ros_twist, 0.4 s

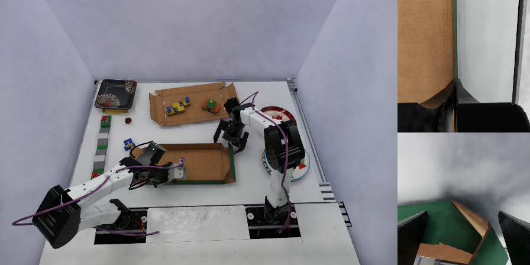R 306 -139 37, -1 19 -98, -41 -90 -17, 92. L 144 109 47, 1 -62 -78, -100 2 -2, 3. Camera -158 4 953, 51 -2 -86, -3 -100 1

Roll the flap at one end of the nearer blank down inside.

right_twist: {linear: {x: -0.013, y: 0.028, z: 0.000}, angular: {x: -0.05, y: 0.04, z: -0.05}}
right_gripper: {position: 0.092}
left_twist: {linear: {x: 0.000, y: -0.001, z: -0.006}, angular: {x: 0.00, y: 0.00, z: 0.00}}
left_gripper: {position: 0.000}
